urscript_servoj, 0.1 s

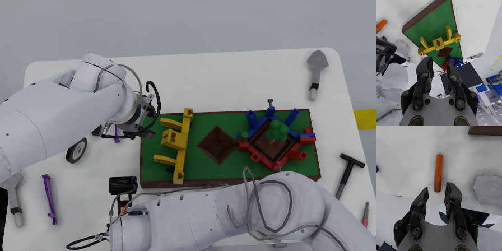R joints -12 -116 -34 -67 95 47 -17, 295 223 35, 26 22 -94, 5 -97 -22, 36. L joints -30 -58 45 -89 -136 48 6, 485 139 236, 14 -28 -95, 86 -44 26, 30. Camera 139 72 1019, 39 -2 -92, -6 -100 0
servoj([-0.2109, -2.0234, -0.5858, -1.1628, 1.6515, 0.8123, -0.3000]) # right
rq_move(171) # right
servoj([-0.5201, -1.0104, 0.7929, -1.5530, -2.3813, 0.8447, 0.1083]) # left
rq_move(185) # left

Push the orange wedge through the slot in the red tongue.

servoj([-0.2246, -2.0346, -0.6002, -1.1355, 1.6391, 0.8045, -0.2819]) # right
rq_move(168) # right
rq_move(184) # left
